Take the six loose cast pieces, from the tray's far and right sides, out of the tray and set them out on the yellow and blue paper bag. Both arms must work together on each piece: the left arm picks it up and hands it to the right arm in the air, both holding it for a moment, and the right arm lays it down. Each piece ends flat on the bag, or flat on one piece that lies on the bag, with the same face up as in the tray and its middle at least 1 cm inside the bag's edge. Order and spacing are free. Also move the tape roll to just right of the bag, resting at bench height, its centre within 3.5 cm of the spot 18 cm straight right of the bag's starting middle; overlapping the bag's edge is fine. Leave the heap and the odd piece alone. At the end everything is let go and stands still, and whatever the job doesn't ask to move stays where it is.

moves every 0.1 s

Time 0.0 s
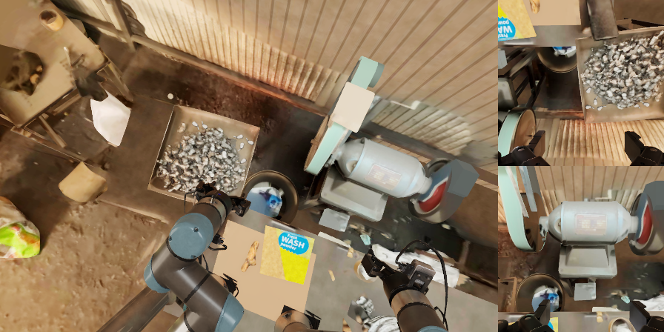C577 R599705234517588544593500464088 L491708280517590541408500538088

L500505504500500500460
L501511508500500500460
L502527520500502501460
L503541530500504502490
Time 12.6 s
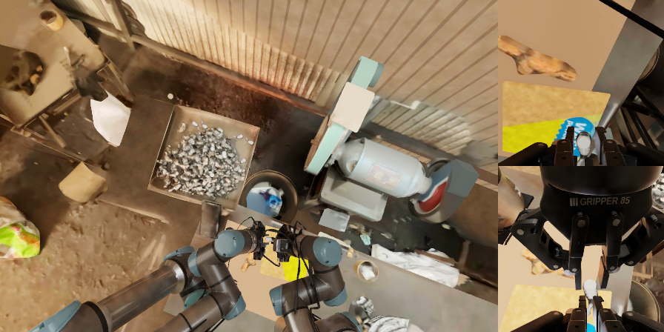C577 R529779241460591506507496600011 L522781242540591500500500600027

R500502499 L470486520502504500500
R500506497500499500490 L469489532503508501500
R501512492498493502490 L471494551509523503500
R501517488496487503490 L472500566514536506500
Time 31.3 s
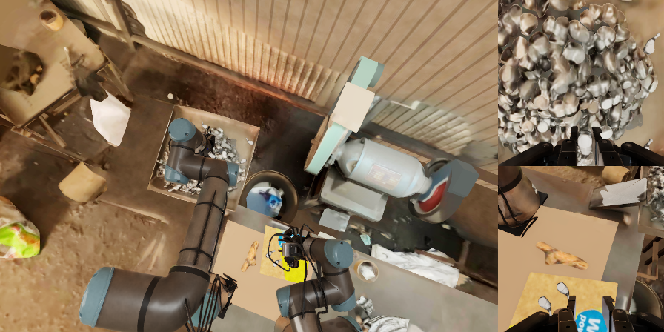C577 R535775237459591503502498600034 L469780320518598500538494592018

R492485511502506499500 L559504400496479486490
R495490507501503500500 L560505401495479487490
R497494504 L562504402495480487490
R499496503 L563504403494481487490
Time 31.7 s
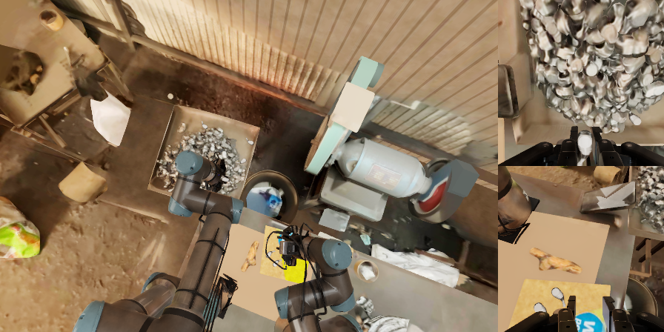C577 R533772239460591505506497600034 L483781296528596500521494598018

R499497502 L565504405494482488490
R499498501 L566504406494483489490
L568503407495486491490
L569503408495488492490
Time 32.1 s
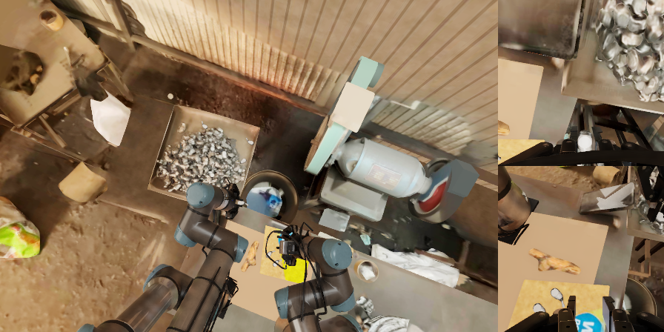C577 R533771240460591506507497600034 L499781273537593500506498600018

L569503411497492494490
L568503413498495496490
R498504500 L561503423499497497490
R497508500 L554502432
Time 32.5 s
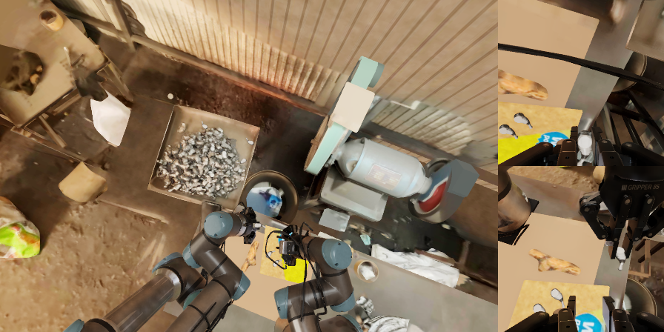C577 R533771240459591506507497600034 L515782253540592500501500600018

R493517501 L541502448
R490526501 L531501462
R490526501 L519500476
R491524501 L511500486
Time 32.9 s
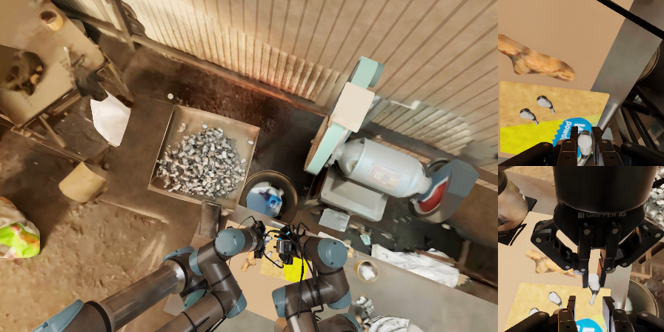C577 R531775240459591506507497600034 L523782243541591500500500600018

R494517500 L506500493
R496512500 L503500497
R498507500 L502500499
R500504500
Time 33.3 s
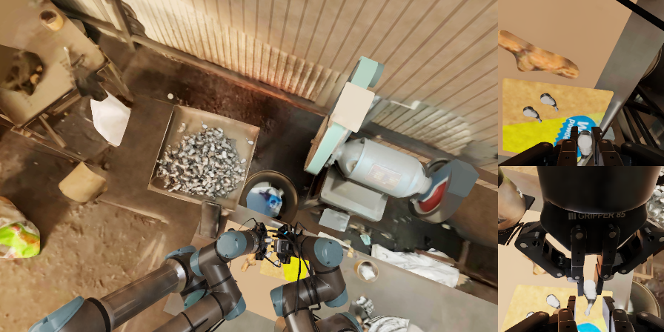C577 R529779240459591506507497600034 L524783241541591500500500600018

R500503500
R501502500
R501502500
hold
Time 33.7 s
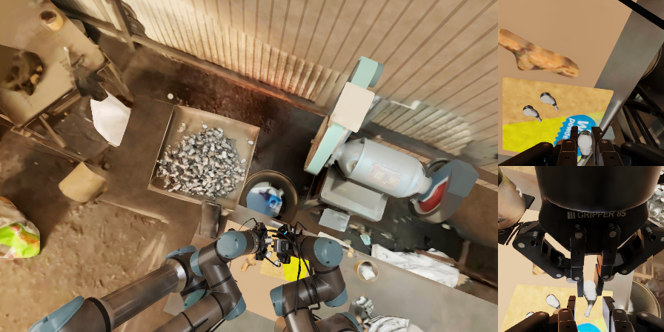C577 R529779240459591506507497600034 L525782241541591500500500600018

hold
hold
hold
hold
R500499500500500500467
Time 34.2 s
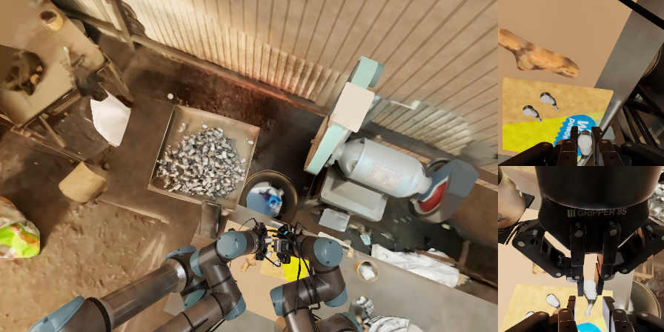C577 R530780240460591506507497600034 L525782241541591500500500600018

R499499500500500500467
R499499500500500500467
hold
R499499500500500500478
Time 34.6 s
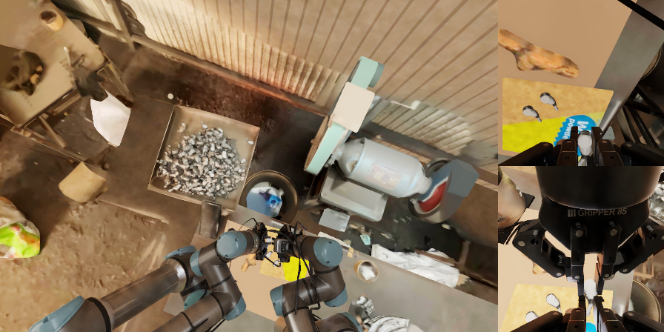C577 R530780240460591506507497600012 L524783241541591500500500600018

R499499500500500500489
R499499500500500500489
R499499500500500500489 L500500500500500500514
R499499500 L500500500500500500510
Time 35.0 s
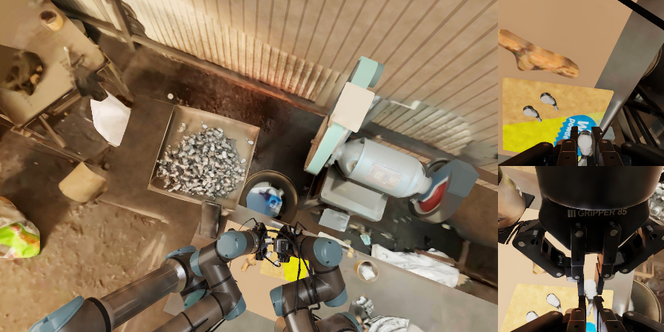C577 R530780240460591505507497600012 L524783241541591500500500600018

R499500501 L493496500500500500510
R499500501 L487492500500500500510
R500500501 L476486505500500500507
L467482510
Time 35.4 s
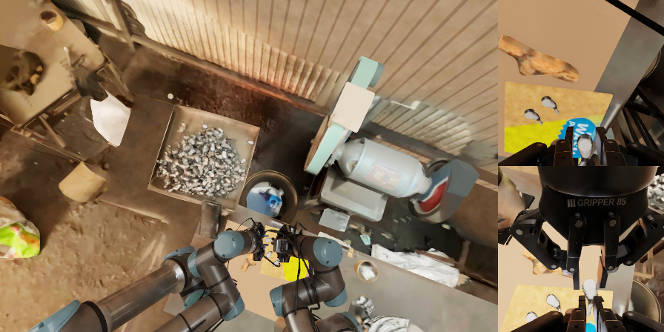C577 R529779240460591506507497600012 L522782241541591500500500600028

R503503496 L459482527499496501500
R505505492 L453484543497493501500
R509511483498493502490 L449489564492481504500
R513516474497487503490 L446494581488471506500
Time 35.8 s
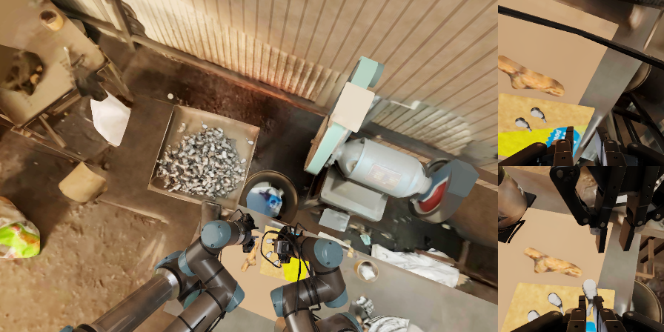C577 R530780239459591505505497600012 L511778251539592500493503600028

R518521464494474507490 L445499594484458508500
R522526455491464511490 L445502602481448509500
R524529450490456517490 L445505606479439511500
R525530448490452521490 L445506608479433512500
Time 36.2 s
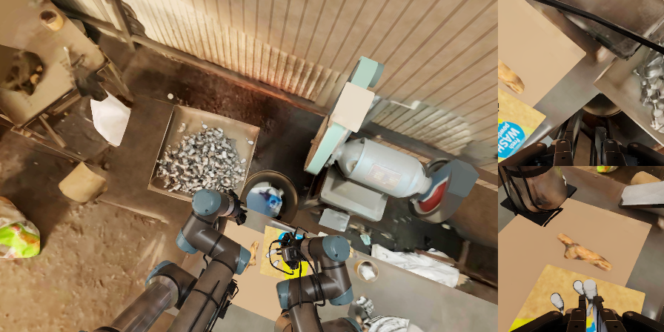C577 R535787229454588487478503597012 L498778274532595500454515588028

R524530451491456524490 L445507609479428513500
R522530454492460524490 L445507610481424514500
R520529460494470520490 L445507610483423514500
R517529465495479516490 L445506610485422514500
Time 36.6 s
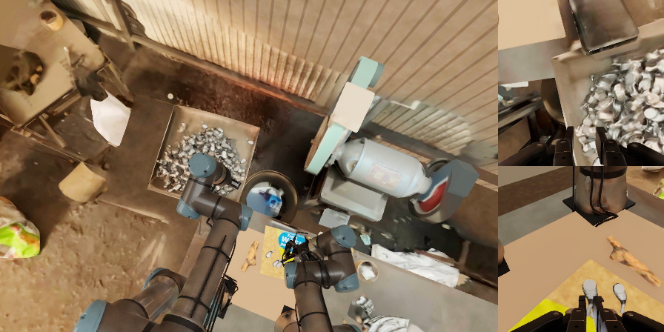C577 R540793219447578466448503585012 L487779297522598500415519549028

R514530471497487510490 L445506610488424514500
R512531476498493506490 L446506610490426513500
R509527481499496503490 L447509608493432513500
R507522486 L448511606495437512500
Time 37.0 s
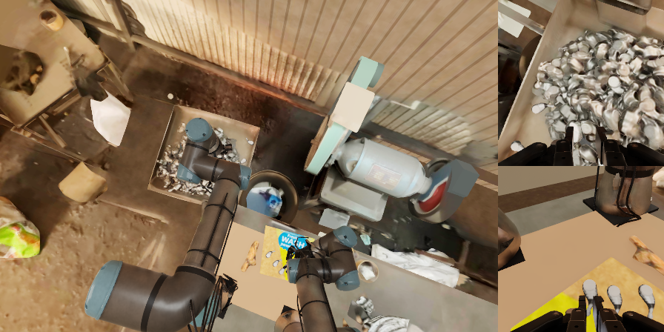C577 R543800213445572458439500579012 L475780324510600500401510487028

R505514490 L451518599497449510500
R503509493 L454523593499459508500
R502505496 L459532581500472505500
R501503497 L464539571500483503500
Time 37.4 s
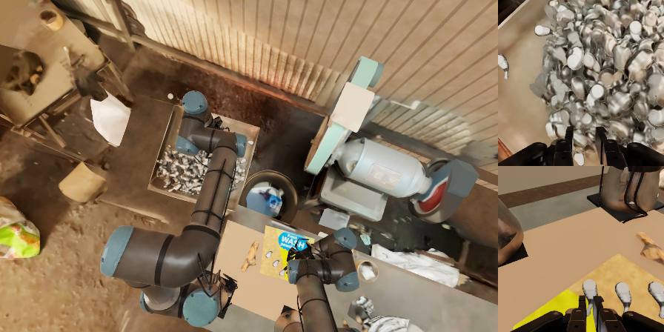C577 R544804211445572458439499579012 L462786350501600500416501446028

R501502498 L470546558500491502500
R501501498 L475551548500495501500
L481545536
L486537526
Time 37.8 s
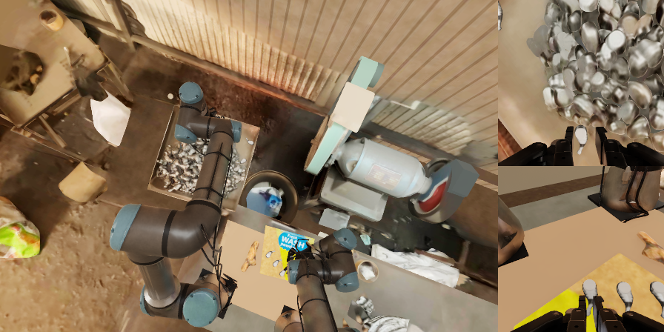C577 R544804210445572458438499579012 L456797362500600499419500441028

L491525517
L495515510
L498508506
L499503504
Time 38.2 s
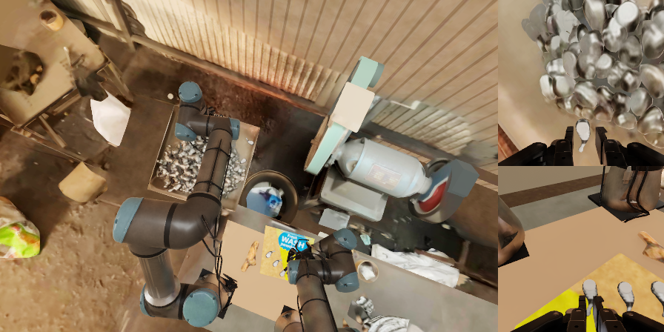C577 R544804210445572458438499579012 L454802365500600499419500441028

L500501503
L500500502
hold
hold
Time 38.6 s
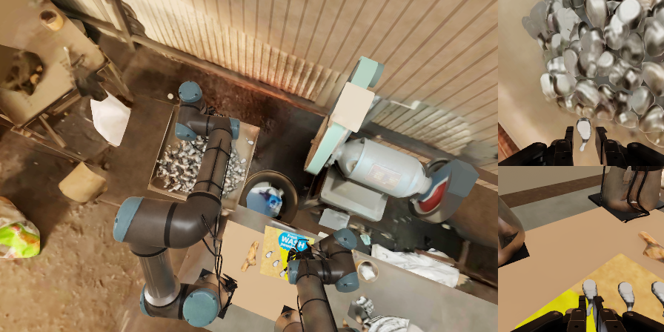C577 R544804210445572458438500579012 L454802365500600500419500441028

hold
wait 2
R499500501500500500523 L500504499
R499500501500500500523 L501507499
R499500501500500500523 L501511498
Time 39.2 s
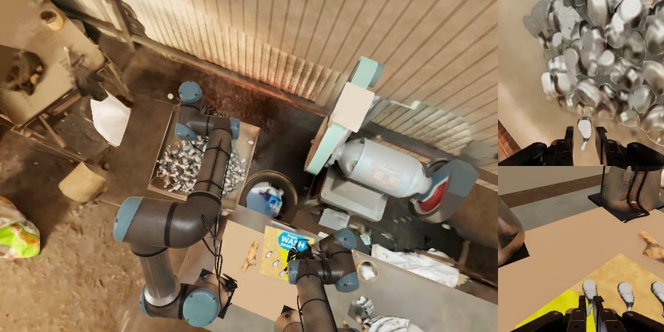C577 R544804210445572458438500579015 L454802365500600500419500441028

R500500500500500500523 L501515497
R500500500500500500516 L502517496
L502515497
L502511497
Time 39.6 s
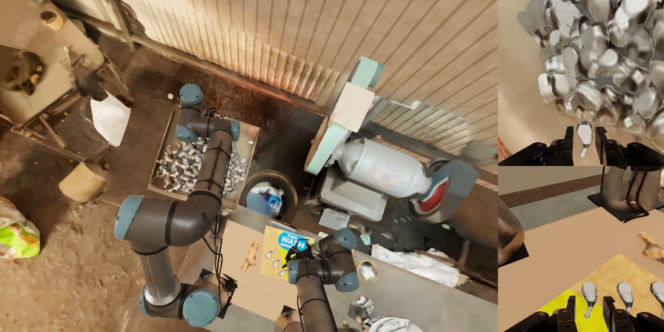C577 R544804210445572458438499579035 L454806365500600500419500441028

L501508498
L501505498
L501503498
L501502498
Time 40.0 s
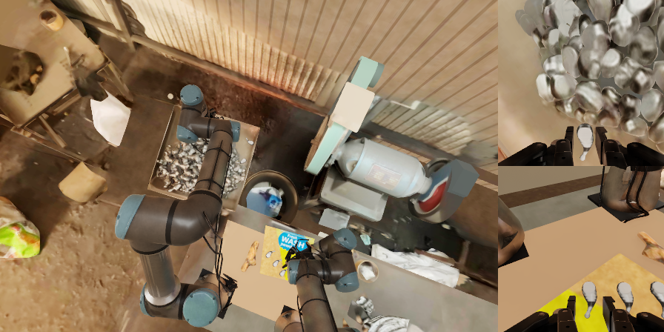C577 R544804210445572458438499579034 L455807365500600500419500441028

L501502498
hold
hold
hold
hold
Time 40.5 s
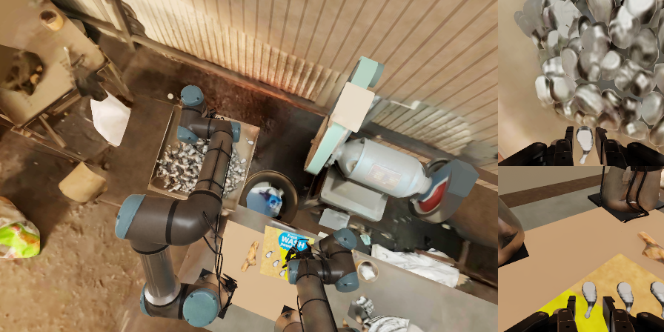C577 R544804210445572458438499579034 L455807364500600500419500441028

L500499500500501500472
L500499501500501500472
L500499501500501500472
hold
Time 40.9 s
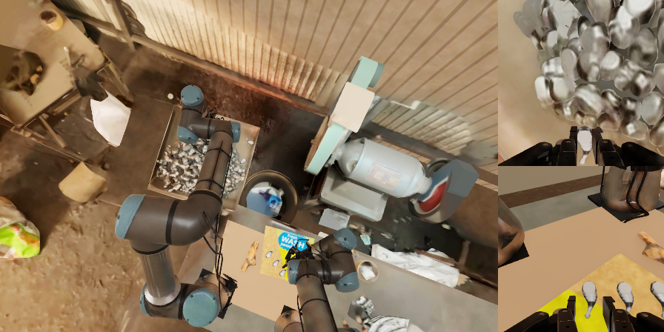C577 R544804210445572458438499579034 L455807364500600500419500441019

L499499501500500500481
L500499501500500500481
L499500500500500500481
L499500500
R502495502 L500493499
R505491504 L500485499
R509482508 L500466498
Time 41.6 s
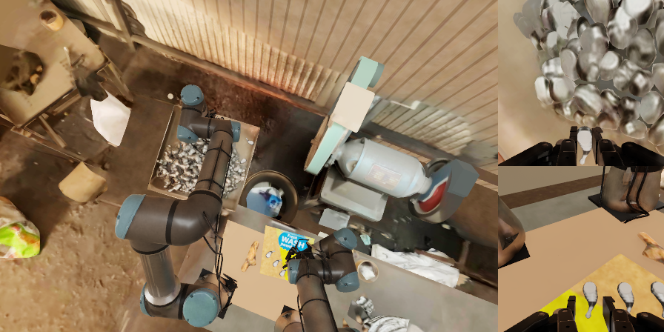C577 R545803210445572457438500579034 L455806364500600499419499442019

R512474512501502499500 L500448497
R511470515501505497500 L502440492501503499490
R509469518502508494500 L504437488501507498490
R504468521503513491500 L509441477501513497490
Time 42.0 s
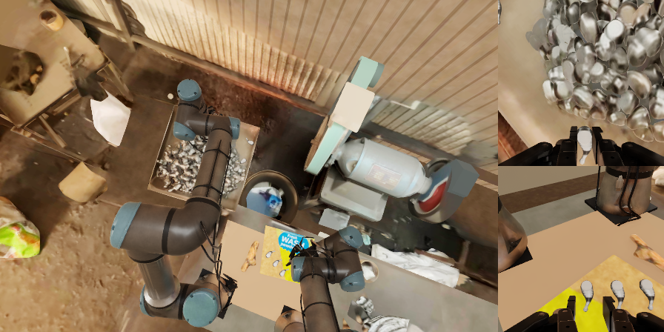C577 R547797214446574460441501581034 L455794363500600499418500443019

R500468523504517488500 L513446469501518496490
R494467527505523486500 L519456455501525495490
R489467531506528484500 L523464445501530495490
R482465535508535483500 L529474431502539493490
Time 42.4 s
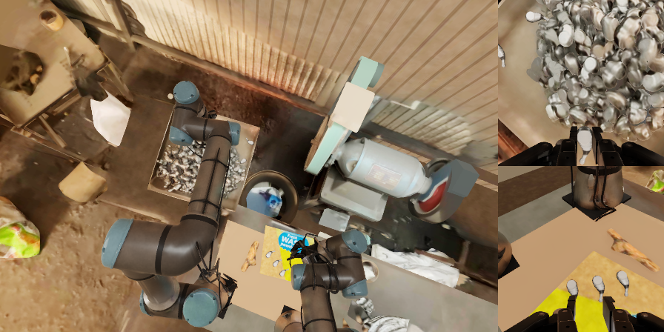C577 R546789220449581472457504590034 L459783353504600500408504460019

R477464539509541482500 L534482421503546492490
R473462542510544484500 L539490410506556490490
R471461543511545487500 L543496401508564489490
R472463541511539491500 L546501395511570488490
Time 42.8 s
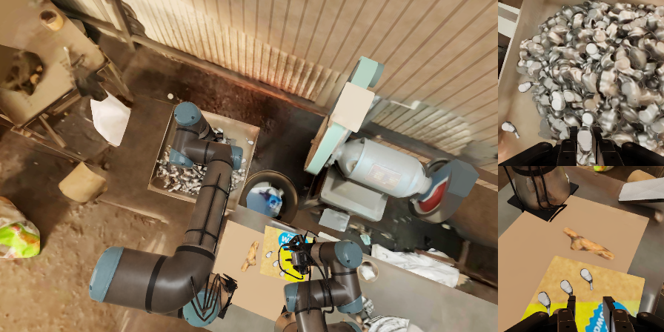C577 R542782228455589492486501599034 L466779336511599500401511496019

R473465537510533494500 L547503391513575487490
R478472530507523497500 L550504391515577487490
R482477523504514499500 L552505391517578486490
R488485515502508500500 L555505392520576487490
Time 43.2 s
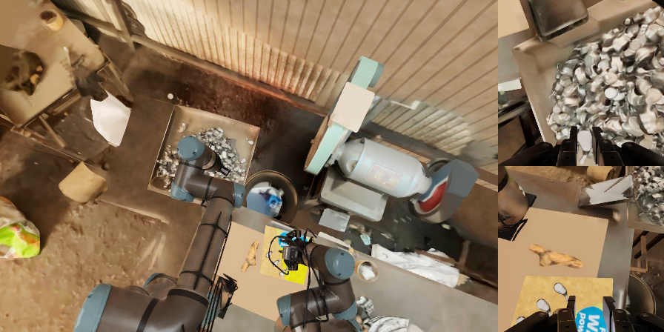C577 R535774237460591510512494599034 L480780307523597500425518563019

R492490510501504500500 L557505393521574487490
R495494506 L561504395522569487490
R497496504 L564504397522565488490
R498497502 L567503400521557489490
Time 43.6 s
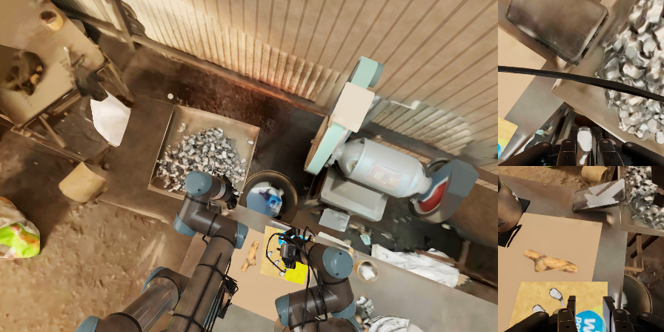C577 R534772238460591511515494599034 L492781285532595500469511594019

R499498502 L569503402520551490490
L571503405515536493490
L571503407510524495490
R498504501 L564503417506513497490
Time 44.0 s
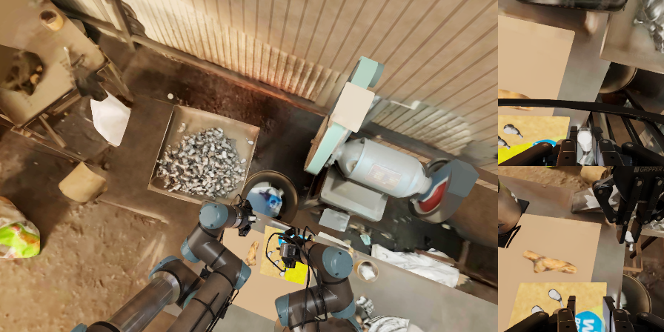C577 R534772239460591512515494599034 L512781259540592500509496600019

R496508501 L557502427503507498490
R493517502 L543502444501503499490
R490526502 L532501459
R490526502 L520501474
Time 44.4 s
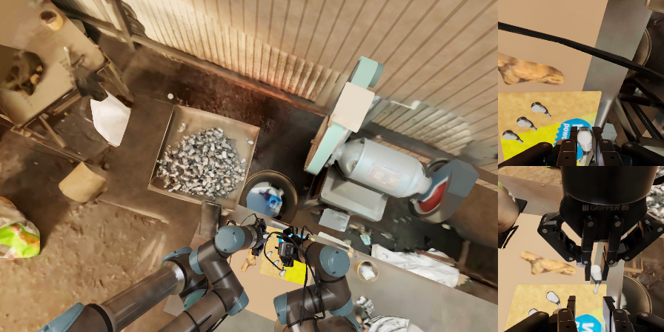C577 R533774240460591512515493599034 L522782245540591500513494599019

R491524501 L511501485
R494517500 L506501492
R496511499 L502501496
R498507499 L501501498
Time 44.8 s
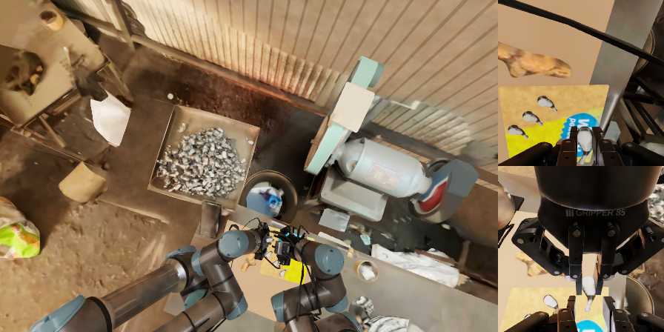C577 R530779240460591512515493599034 L525782241540591500513494599019

R500504499
R500503499
R501502499
hold
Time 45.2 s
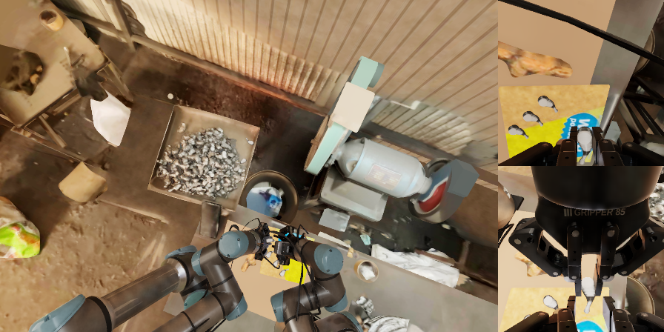C577 R530780240460591512515493599034 L525782241541591500513494599019

hold
hold
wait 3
R499499500500500500466
R498500499500500500466
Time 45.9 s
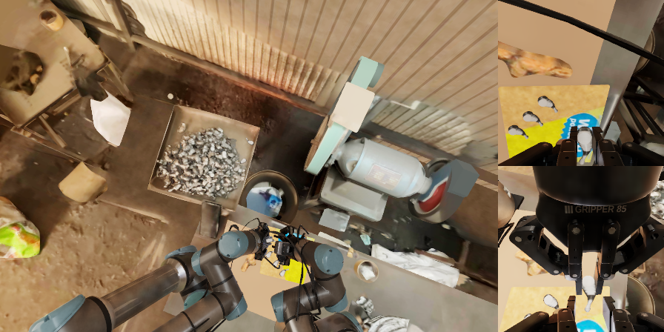C577 R530780240460591512515494599034 L525782241541591500513494599019

R498500499500500500466
hold
R499500500500500500478
R499500500501500500489
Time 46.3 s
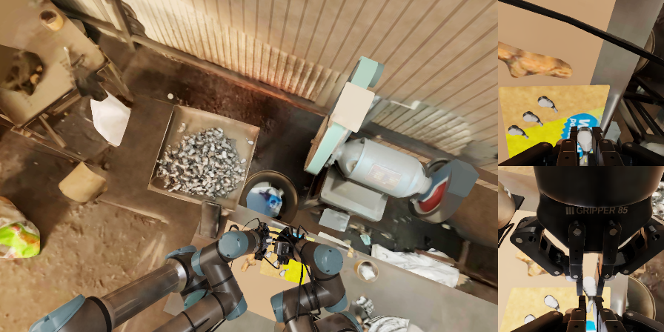C577 R530780240460591512515494599012 L525782241541591500513494599019

R499499500501500500489
R500499500501499500489 L500499500500500500514
L500499500500500500507
L494496500500500500507
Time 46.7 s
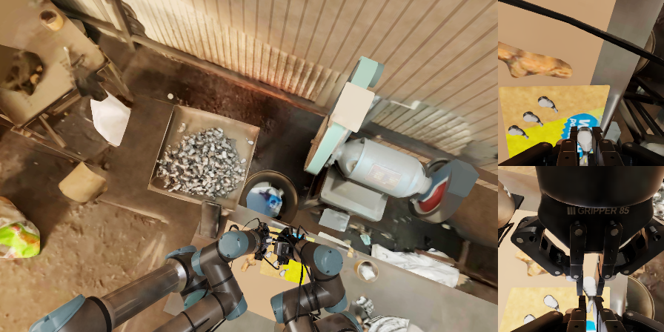C577 R530780240461591512515493599012 L525782241540591500513494599019

L488492501500500500507
L479488505
L473485510
R502503500 L470486525501501501500
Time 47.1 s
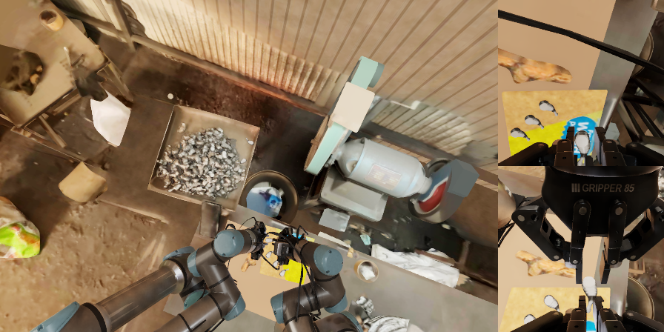C577 R530780240460591512514493599012 L521780242540592500513495599026

R505506500499499500490 L470489538501502501500
R509512500497493501490 L473496559503506504500
R512517499496486502490 L475502576504509507500
R516522499493475505490 L479508592505513510500
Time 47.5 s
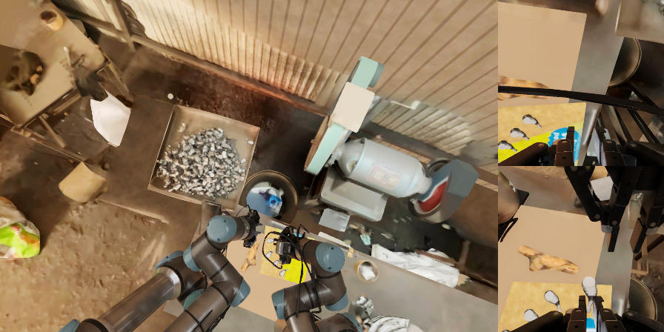C577 R531782240460591510511494599012 L515778252538592500516493598026

R519526498491465507490 L481513604505517513500
R521529497490457512490 L483517611506520516500
R522531497489451516490 L483519615506522517500
R520531497490453519490 L484520617505524518500
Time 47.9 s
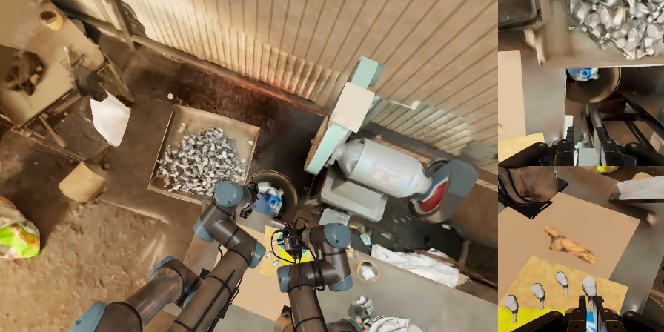C577 R537789239453587486475502597012 L511781281526597500533491594026

R519531497491455521490 L484521617504525519500
R516530497493464520490 L485521618503524518500
R515530498495471518490 L485521618503524518500
R512529498496481513490 L486523616502521516500
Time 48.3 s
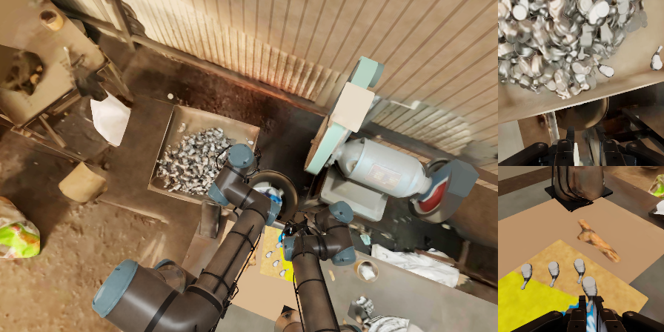C577 R541796238448578464445501583011 L508785309511599500553494585026

R510530499498489508490 L486524615501519514500
R507525499499494504490 L487528604500514511500
R505520500499498502490 L487530595500509507500
R503514500 L489535577500506504500
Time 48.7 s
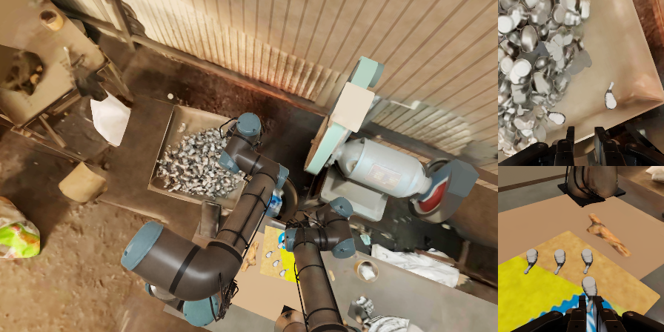C577 R543802238447574460439499579011 L506791335501600500564499577026

R502509500 L490538562500503502500
R501505500 L492534544
R500503500 L494530531
L496520519
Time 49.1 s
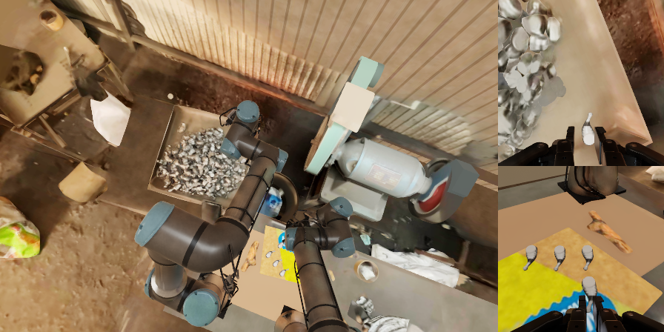C577 R543804238447574460439499579011 L504800347500600500565500576026

L497513511
L498507506
L499504503
L500502502
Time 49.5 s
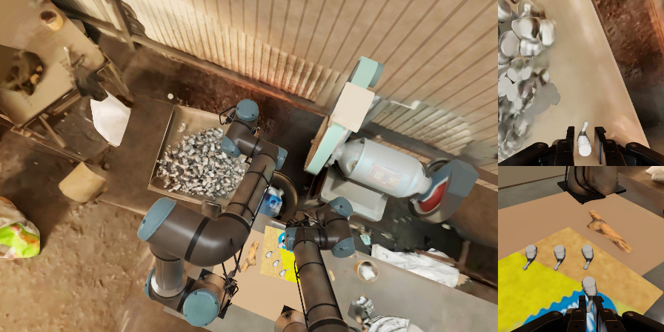C577 R543804238447574459439499579011 L503802349500600500565500576026

hold
hold
hold
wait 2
R500499500500499500523 L499503500
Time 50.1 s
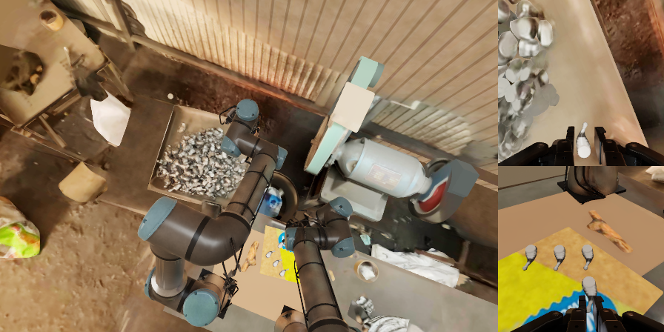C577 R543804238447574459439500579011 L503802350500600500565500576026

R501499500500500500523 L498506500
R501499500500500500523 L498510500
R501499500501500500523 L498514500
R501499501501500500517 L498517499
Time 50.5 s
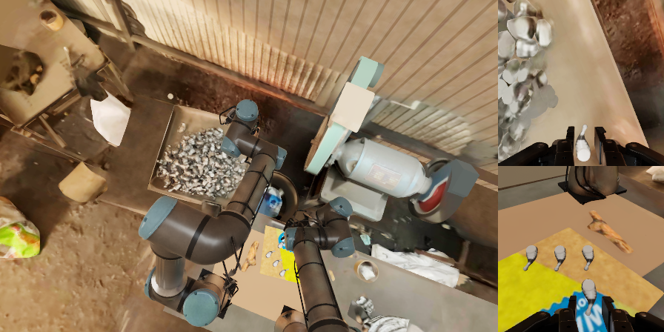C577 R543804238447574459439500579033 L503804350500600500565500576026

R500500500 L499515499
L499511499
L499507499
L499505499
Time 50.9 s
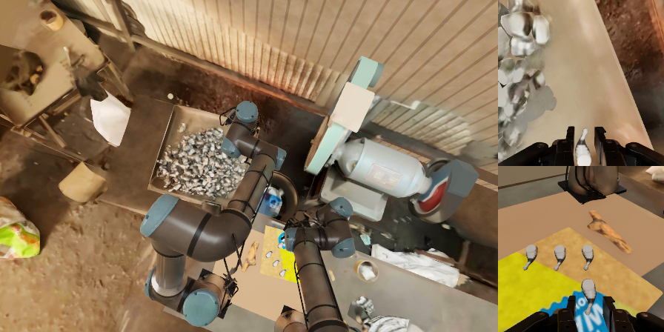C577 R543804238447574460439499579034 L503807350500600500565500576026

L499503499
L499502499
hold
hold
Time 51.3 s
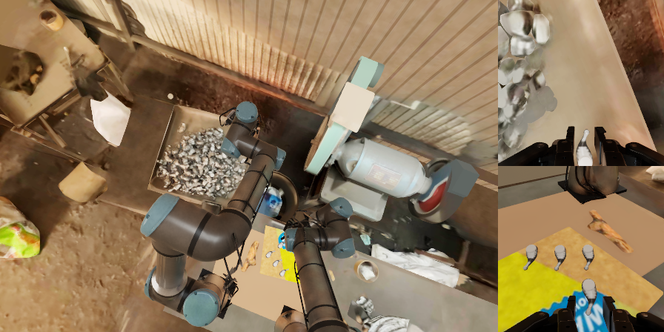C577 R543804238447574460439499579034 L503807350500600500565500576026

hold
L501499500500499500475
L501499500500499500475
L501499500500499500475
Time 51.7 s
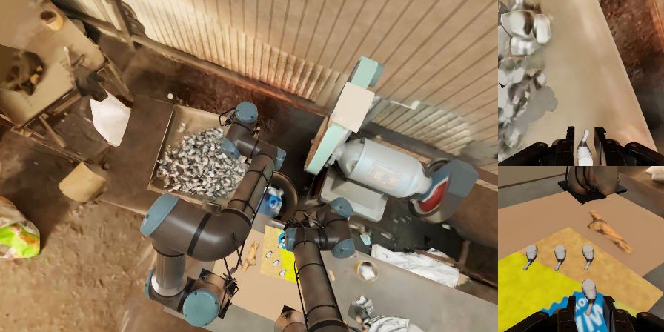C577 R543804238447574460439499579034 L503807350500600500565500576020

hold
L501499500500500500485
L501499500500500500486
R503496502 L500492499500500500486
R505491504 L500484498
